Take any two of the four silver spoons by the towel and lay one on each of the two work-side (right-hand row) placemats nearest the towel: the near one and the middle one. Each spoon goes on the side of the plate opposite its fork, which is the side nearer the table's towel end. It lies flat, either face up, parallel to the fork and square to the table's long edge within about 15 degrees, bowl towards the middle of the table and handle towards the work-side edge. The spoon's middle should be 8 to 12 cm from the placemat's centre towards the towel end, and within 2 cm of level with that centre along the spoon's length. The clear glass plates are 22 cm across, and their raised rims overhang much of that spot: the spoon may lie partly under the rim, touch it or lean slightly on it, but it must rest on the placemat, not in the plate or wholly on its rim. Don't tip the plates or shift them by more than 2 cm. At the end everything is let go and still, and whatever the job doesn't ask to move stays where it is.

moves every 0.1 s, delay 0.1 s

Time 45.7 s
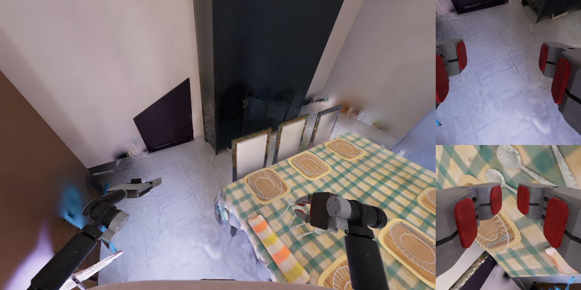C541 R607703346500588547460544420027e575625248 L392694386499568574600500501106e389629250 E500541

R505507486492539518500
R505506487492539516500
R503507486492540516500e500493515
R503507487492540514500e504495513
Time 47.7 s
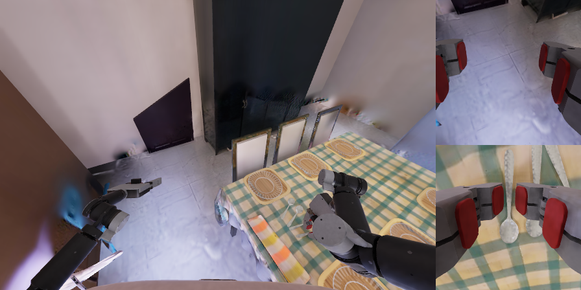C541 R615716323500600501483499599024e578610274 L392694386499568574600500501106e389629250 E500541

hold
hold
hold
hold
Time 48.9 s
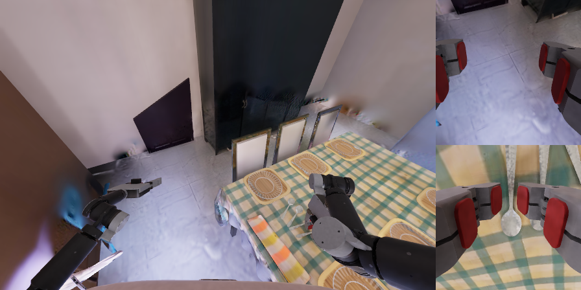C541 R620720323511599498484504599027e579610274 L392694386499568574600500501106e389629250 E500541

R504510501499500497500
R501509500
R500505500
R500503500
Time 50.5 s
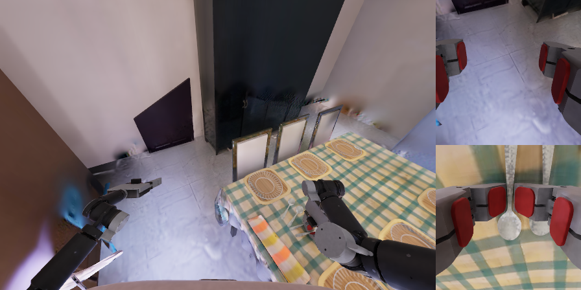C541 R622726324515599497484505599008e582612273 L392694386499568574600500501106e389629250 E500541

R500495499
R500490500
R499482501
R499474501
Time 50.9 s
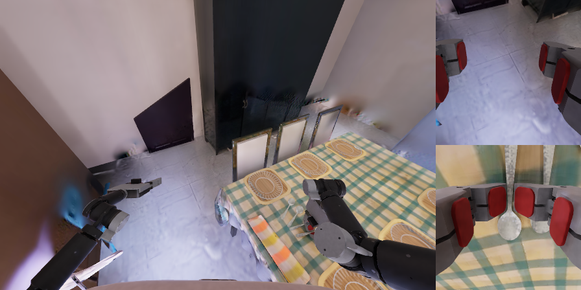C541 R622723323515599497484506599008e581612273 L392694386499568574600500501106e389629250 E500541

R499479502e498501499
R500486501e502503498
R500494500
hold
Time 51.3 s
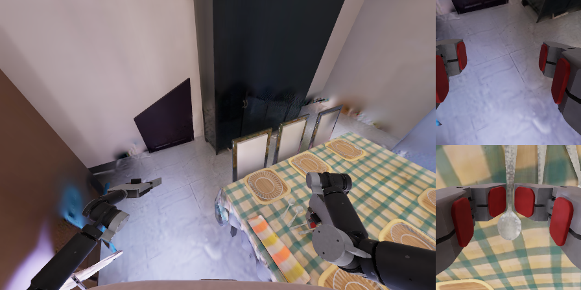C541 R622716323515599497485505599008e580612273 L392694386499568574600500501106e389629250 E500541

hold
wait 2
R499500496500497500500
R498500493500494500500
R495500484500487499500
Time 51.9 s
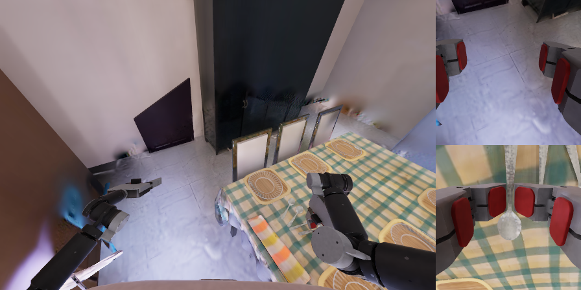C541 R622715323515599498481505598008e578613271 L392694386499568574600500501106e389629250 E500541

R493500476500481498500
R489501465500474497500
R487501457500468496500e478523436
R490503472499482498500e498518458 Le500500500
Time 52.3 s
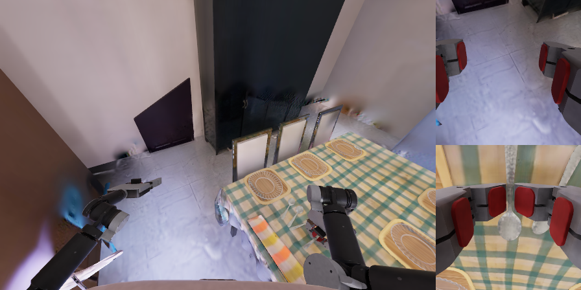C541 R619715311520598504449507586008e569619257 L392694386499568574600500501106e389629250 E500541

R492502465499478496500
R495500475500481496500e496509458 Le500500500
R492500465499477496500e501507443
R494499447497460491500
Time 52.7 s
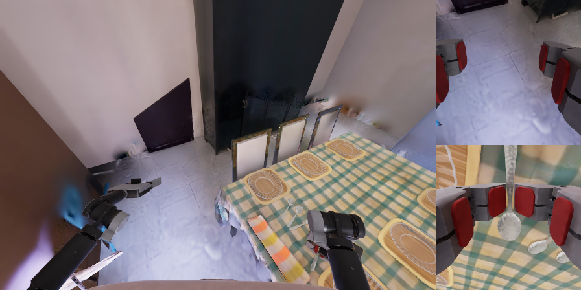C541 R615715299523597510425511565008e566623233 L392694386499568574600500501106e389629250 E500541

R492502431496457489500
R497503427495459488500e532473389
R500504424493460487500e556460396
R502502436494464488500
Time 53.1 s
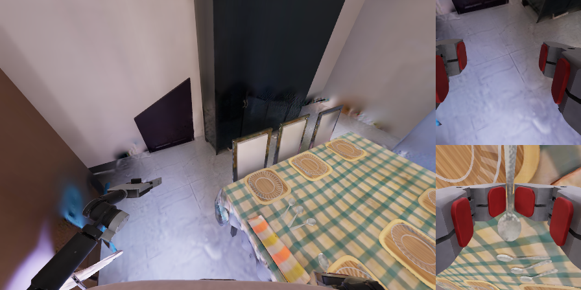C541 R614715273530593522405529508008e573617194 L393694386499568574600500501106e389629250 E500541

R503501443494470489500
R506501452494477491500
R505501463496481492500e605490501
R503500479498486494500
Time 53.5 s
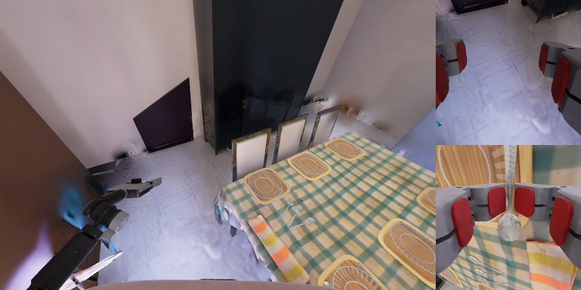C541 R615715251534590528415542469008e596600171 L393694386499568574600500501106e389629250 E500541

R501499492499491497500
R500500496499496499500e518501508
Re509502505
hold
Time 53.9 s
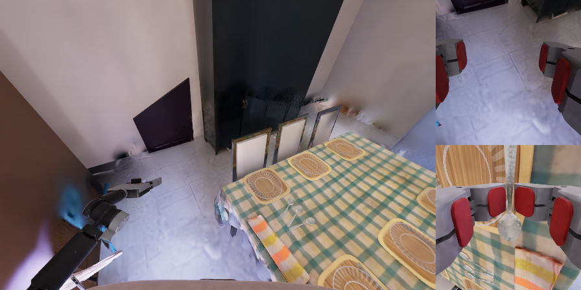C541 R615715247535589530421545459008e616600175 L393694386499568574600500501106e389629250 E500541

hold
hold
R499504500
R498507500500501500500
R498510501
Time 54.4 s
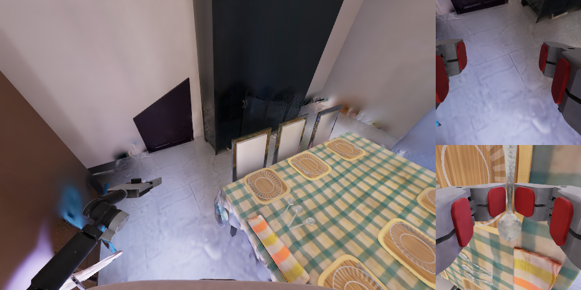C541 R615716247535589530421545459008e616601176 L393694386499568574600500501106e389629250 E500541

R498512502501501500500e512513516
R499510501e516513518
R499508502
R500504502500500500514
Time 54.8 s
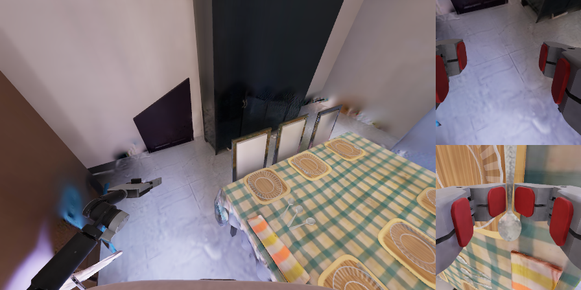C541 R614720247535589530420545460008e619605180 L392694386499568574600500501106e389629250 E500541

R500501501500500500514e509505509
R500499500e511505511
R499498501
R500494501
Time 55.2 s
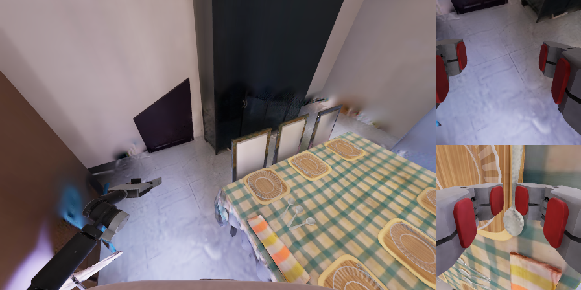C541 R614721247535589530420545460020e622607183 L393694386499568574600500501106e389629250 E500541

R500490501
R502492501498502500540e502504505
R504495501497504499540e498509508
R504497504498504498518
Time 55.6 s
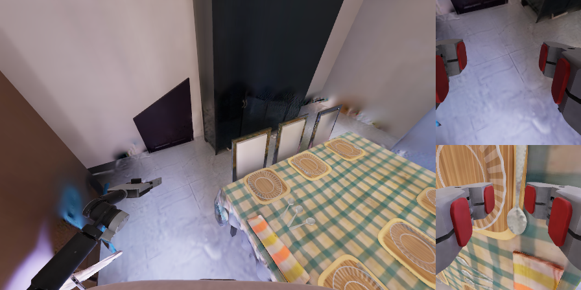C541 R615718247536589527419545461053e622607183 L393694386499568574600500501106e389629250 E500541

R504500504497504498505
R504500504497504499500
R504499504498504499500
R502500502
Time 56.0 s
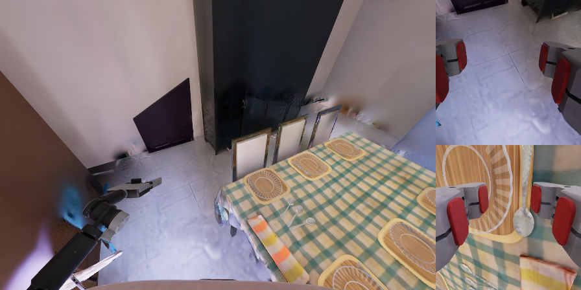C541 R617717248540589521418545464064e618612186 L393694386499568574600500501106e389629250 E500541

hold
hold
hold
hold
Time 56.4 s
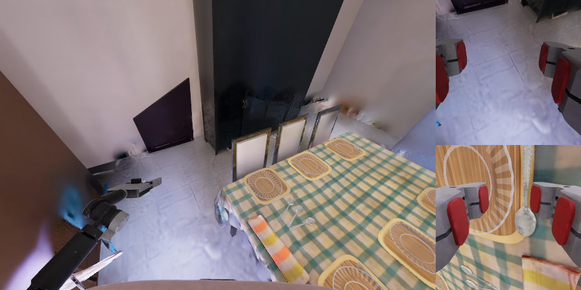C541 R617717249540589520418545465064e616613186 L393694386499568574600500501106e389629250 E500541

hold
hold
R503502500
R506504500
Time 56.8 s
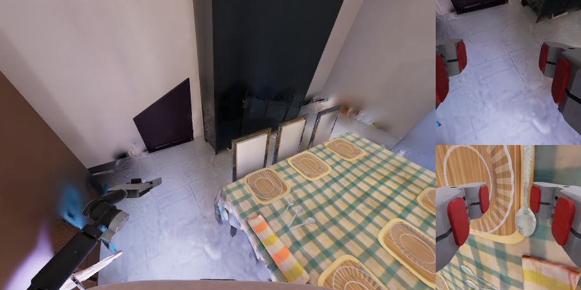C541 R618718249540589520418545465064e617613186 L393694386499568574600500501106e389629250 E500541

R508502502
R509501504
R510501505
R510500505
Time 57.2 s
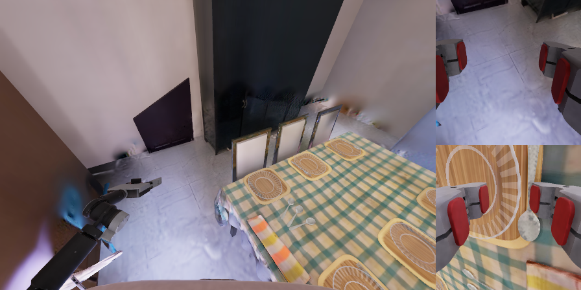C541 R621719249541589520418545465063e619612187 L393694386499568574600500501106e389629250 E500541

R509499505
R507500504
R504500502
Re506499503
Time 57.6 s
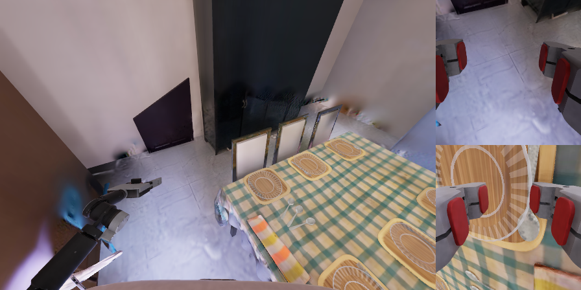C541 R624719251541589520418545465064e622612188 L393694386499568574600500501106e389629250 E500541

Re505499503
hold
hold
hold
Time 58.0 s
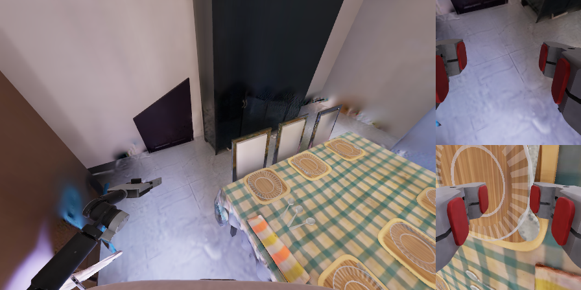C541 R625719251541589520418545465064e623612189 L393694386499568574600500501106e389629250 E500541

R495498498
R492496496
R491488497
R491481497
R492485506502505503500
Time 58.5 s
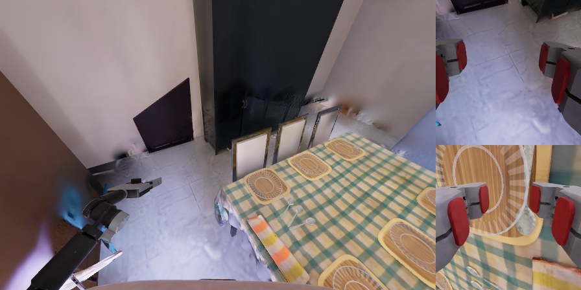C541 R622715251541589521418546465063e620612188 L393694386499568574600500501106e389629250 E500541

R494490516503509506500
R494494528504515508463
R493497537505520509462e471518516
R491498548507526512500e461521529
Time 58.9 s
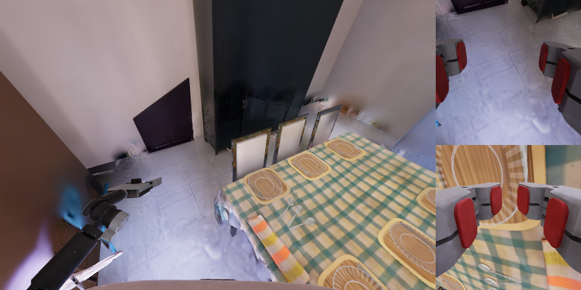C541 R619711258536592518409539482024e615617192 L393694386499568574600500501106e389629250 E500541

R491495555507532513505
R489495562506534514500
R488497566506534514500
R488500568505535513500e459513578 L500502500
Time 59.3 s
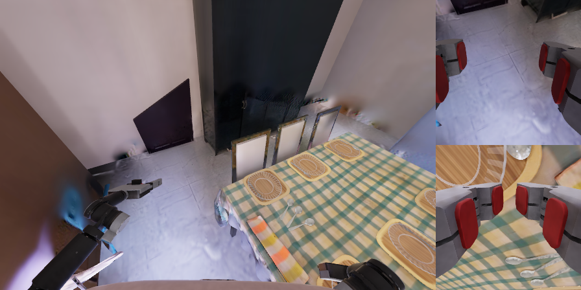C541 R620711281524596512406520529024e605627212 L396694383498568574600501502106e394627247 E500541

R488503566503536512500e462502579
R487505564502536512500
R491506564501534511500
R491506556500530509500
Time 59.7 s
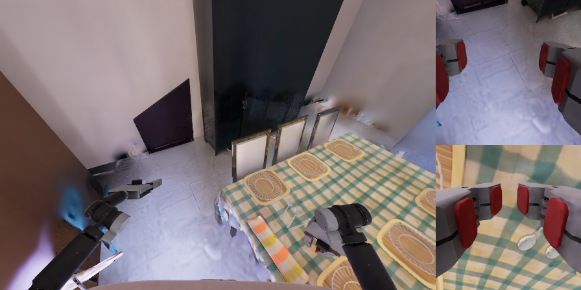C541 R616714308511599506433503574026e595627244 L396694383498568574600500502106e394627247 E500541

R493505549499527507500
R495504538498521506500
R497502530498516504500
R498502519499511502500e503483524
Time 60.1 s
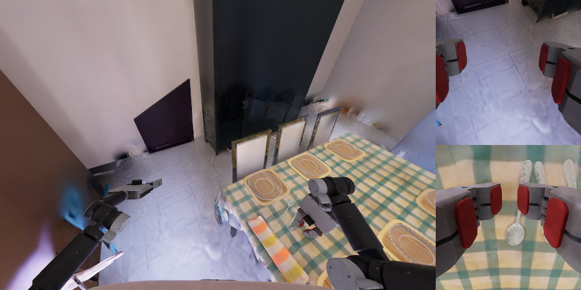C541 R613716326502600502464499593027e596618266 L396694383498568574600500502106e394627247 E500541

R499500512500506501500
R500499506500503501500
hold
hold
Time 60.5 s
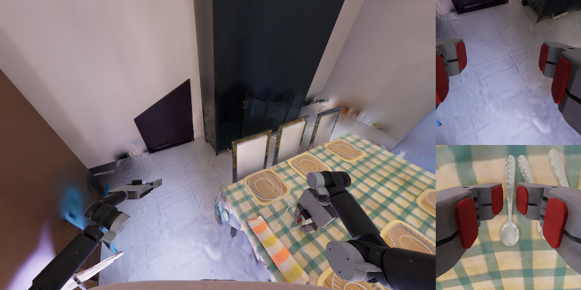C541 R612717331500600501473499596026e597614272 L396694383498568574600500502106e394627247 E500541

hold
hold
hold
hold
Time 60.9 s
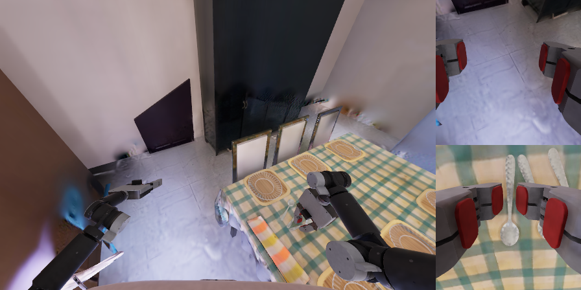C541 R612717331500600501473499596024e597614272 L396694383498568574600500502106e394627247 E500541

hold
hold
hold
hold
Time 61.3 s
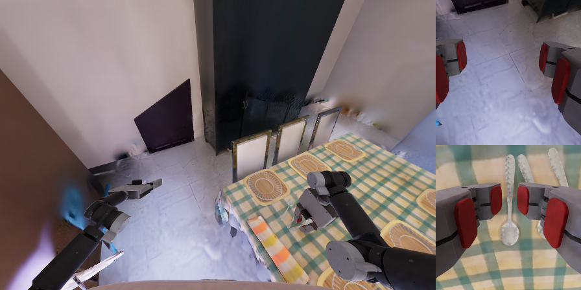C541 R612717331500600501473499596026e597614272 L396694383498568574600500502106e394627247 E500541

hold
hold
hold
R503502502500500498500
